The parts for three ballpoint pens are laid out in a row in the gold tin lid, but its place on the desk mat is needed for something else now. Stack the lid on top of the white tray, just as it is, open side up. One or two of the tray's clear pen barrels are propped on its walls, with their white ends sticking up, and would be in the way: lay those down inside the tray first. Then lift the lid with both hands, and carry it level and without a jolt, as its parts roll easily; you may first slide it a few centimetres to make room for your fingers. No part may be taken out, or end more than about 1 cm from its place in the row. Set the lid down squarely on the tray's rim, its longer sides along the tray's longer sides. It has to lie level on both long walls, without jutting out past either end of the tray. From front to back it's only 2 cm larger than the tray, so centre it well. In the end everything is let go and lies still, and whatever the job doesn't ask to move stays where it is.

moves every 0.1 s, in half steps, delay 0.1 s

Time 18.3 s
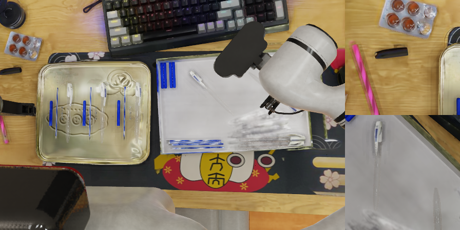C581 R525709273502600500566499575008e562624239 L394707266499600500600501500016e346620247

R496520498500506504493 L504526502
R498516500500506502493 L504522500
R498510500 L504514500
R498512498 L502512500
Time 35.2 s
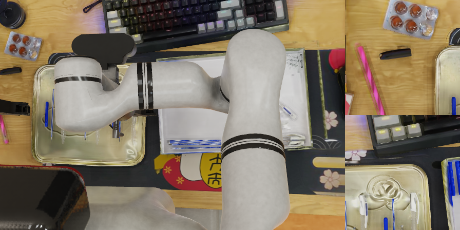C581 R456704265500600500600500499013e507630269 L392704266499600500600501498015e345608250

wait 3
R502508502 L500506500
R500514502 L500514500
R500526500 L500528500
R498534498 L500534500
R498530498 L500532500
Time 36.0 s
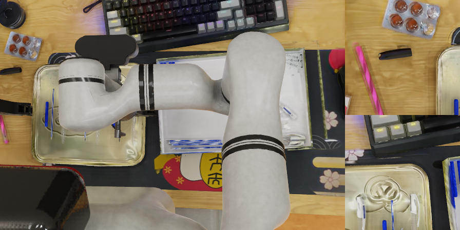C581 R456708266501600500600499498013e508631268 L392707266499600500600501498015e345610249

R498524500 L500526500
R498520500e506496502 L500520500
R500518500e504492504 L500518500
R500514502 L500516500
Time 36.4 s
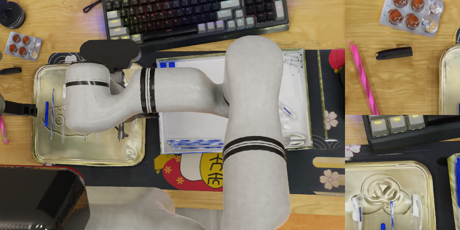C581 R456713265501600500600499499013e508633267 L392712266500600500600500498015e346614249

R500510502 L500512500
R500510500 L500512500
R500512500 L500514500
R500512500 L500512500
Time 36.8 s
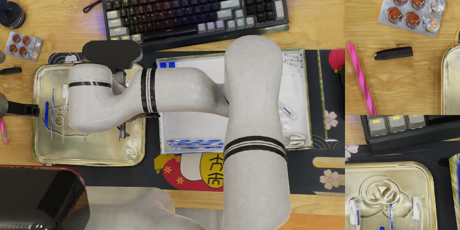C581 R456715266501600500600499498013e508633267 L392715266500600500600500498015e346615249

R498506500500500502495e502492504 L500506500500500500494
R498502498500500502495e502490506 L500502500500500500494
R500498502502500500492 L498502500500500500492
R500500500502500500494 L498502500500500500493
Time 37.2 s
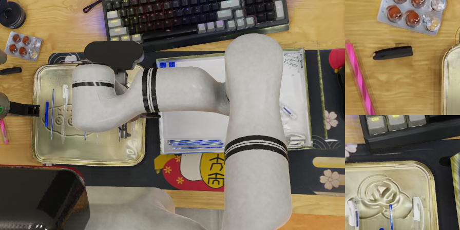C581 R456716266500600500600500498003e509632268 L392716266500600500600500498005e346616249

L498502500500500500495
hold
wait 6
R500494500 L500496500
R500490500 L500490500
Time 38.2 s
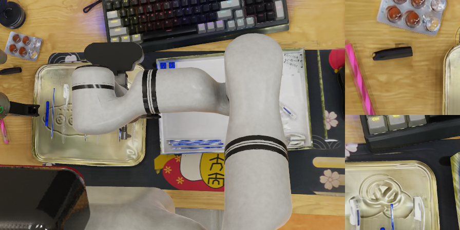C581 R456716265500600500600500498002e509632268 L392716267500600500600500498002e346616249

R500482500 L500480500
R502476500 L500474498
R502478502 L502478498
R502484502 L502484500
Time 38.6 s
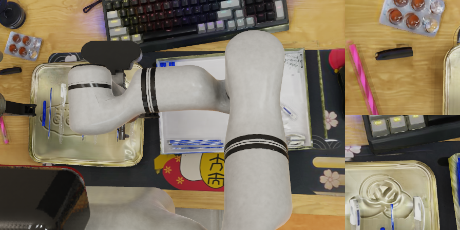C581 R456713265500600500600500498002e509631268 L392713267500600500600500498002e345614249

R502492500 L502490500
R502496500e498488506 L500496498
Re498490506
hold
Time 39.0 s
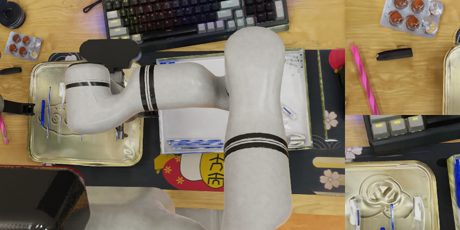C581 R456711266500600500600500498002e509629269 L392711267500600500600500498002e345613249

hold
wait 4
R502492500 L502490498
R502482500 L502482500
R506476502 L506476502
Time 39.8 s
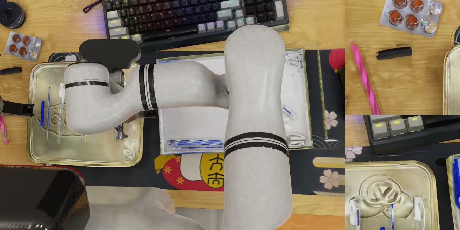C581 R456710265500600500600500498002e509628270 L392710266500600500600500498002e345612249

R512474503 L512474501
R528480504 L526480502
R540486505500498500498 L538486503500498500499
R556494506 L556492502
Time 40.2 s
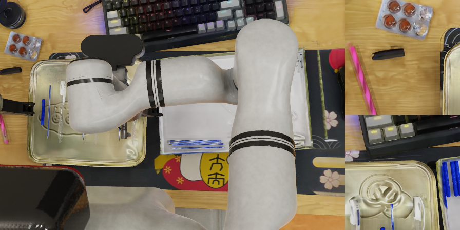C581 R460705266500600501600500499002e513626271 L396705267500600500600500499002e348611252

R568500507 L568498503
R574502506498500498498 L574500504502500500499
R576502506 L576500504
R560502505500500500498 L560502505
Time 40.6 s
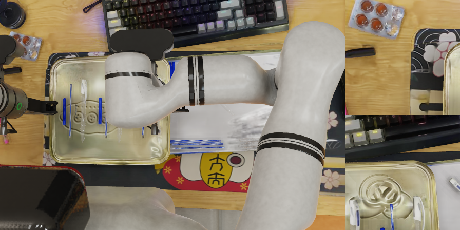C581 R475704267500600500600500500002e527625268 L411704267500600500600500502002e359615262

R560502505e558506474 L560502505500500500499
R566502507500498500498e565506469 L566502503
R570502505 L570500501
R570502503498500500498 L570500501
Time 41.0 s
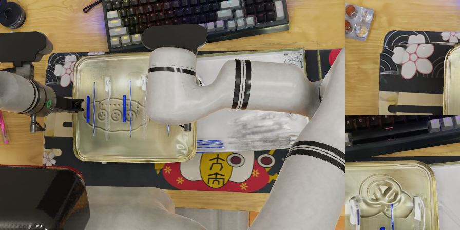C581 R486705269500600501600500502002e538625263 L422705268500600500600500502002e370617268

R572502503 L572500501500500500499
R574502506500500500498 L574500502
R574500504 L574500500500498500499
R574500504498498498498 L574500500e574514506
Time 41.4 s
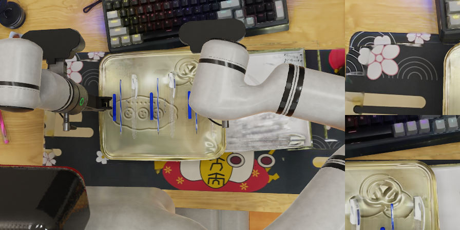C581 R500705270500600501600500503002e551621256 L436705268500600500600500503002e385619272

R570502503e544492453 L568500499e568514501
R570502503e542494449 L570502501500500500499
R572502501 L572502499
R558502500500500500498 L558500498502500500499
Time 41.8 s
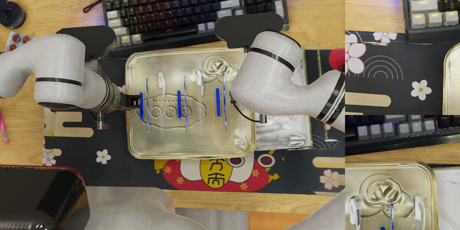C581 R517704272500600500600500505002e561618245 L453705269500600500600500505002e400620272

R552502500 L554500498
R552502504 L552502502500498500499
R546502502 L546502502
R536502501 L536502499
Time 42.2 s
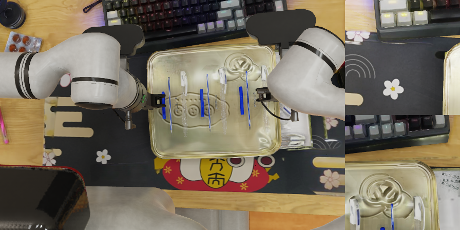C581 R525705273500600501600500506002e565615239 L461705269500600500600501506002e410620271

R530504500498500500498 L530502500
R524504500 L526502500
R520502500 L520502500e518484499
R512502501 L512502501e510482503
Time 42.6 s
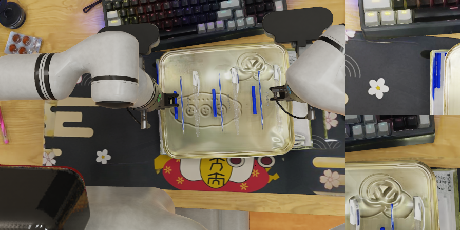C581 R532705273500600500600500506002e567613236 L468705269500600499600500506002e415619270

R508504503e501510492 L508504503
R510508503e501512490 L510508503
R510510501 L510510501
R506512500 L506510500
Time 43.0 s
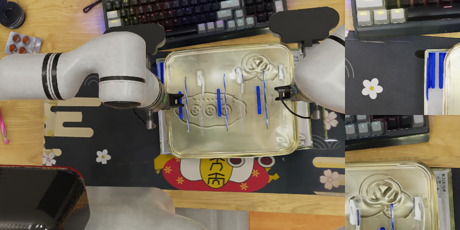C581 R533706273500600500600500506002e567614234 L469706269500600499600500506002e417617270

R502512500 L502510500
R500508500 L502508500e502488502
R500504502 L502504502e502488504
hold
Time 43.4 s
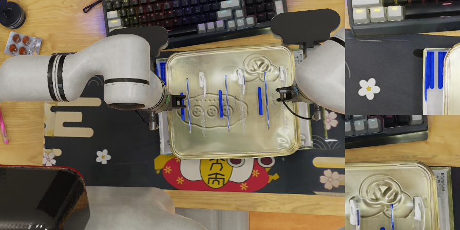C581 R534707273500600499600500506002e567615234 L470708269499600500600501506002e418617269

hold
hold
R500502502502498500514 L500500502502498500514
R500502502502498500513 L500500500500498500514
R498500498500500500510 L502500502500500500510
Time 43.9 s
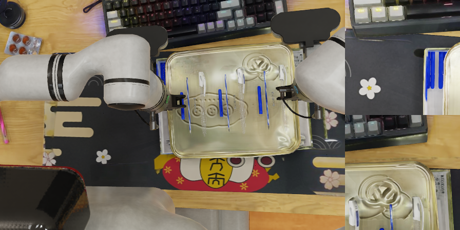C581 R534708273501600500600499506013e567615234 L470708269499600500600501506013e418616269

hold
hold
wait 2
R500492498 L500492500
R500484498 L500482500
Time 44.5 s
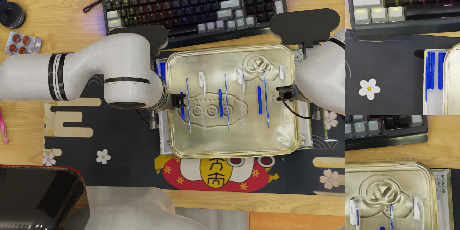C581 R533707273500600500600500506015e568615234 L470707269499600500600501507014e419616270

R502462500 L500460502
R502442502 L500444502
R504436504 L498436504
R504438500 L498436504
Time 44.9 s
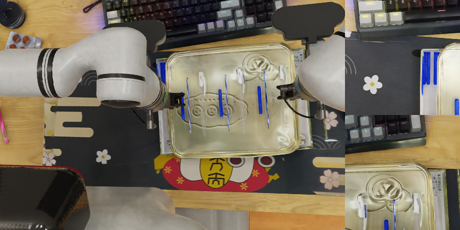C581 R533699273500600500600500506015e568610234 L470699268500600499600500507014e418612270

R504454500 L498454504
R504470502 L498472504
R502486500 L498488500
R500496500 L500496500
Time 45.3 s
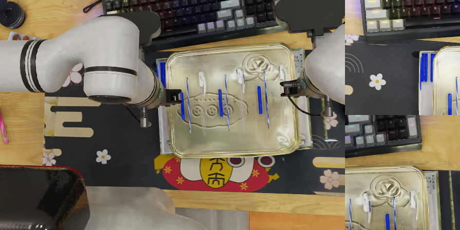C581 R534690273500600500600500506015e569604234 L470690269499600500600501507014e418607271

hold
hold
hold
hold
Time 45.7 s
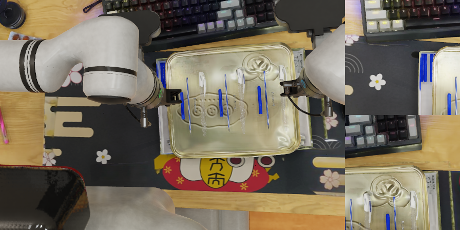C581 R533690273500600500600500506015e569604235 L470690269499600500600501507014e418607271

hold
hold
hold
hold
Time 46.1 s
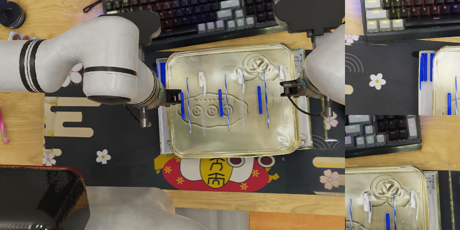C581 R533690273500600500600500506015e569604235 L470690269499600500600501507014e418607271

hold
hold
hold
hold
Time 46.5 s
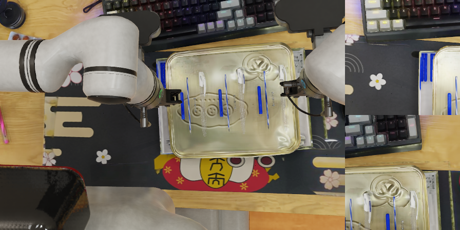C581 R533690273500600500600500506015e569604235 L470690269499600500600501507014e418606271

done
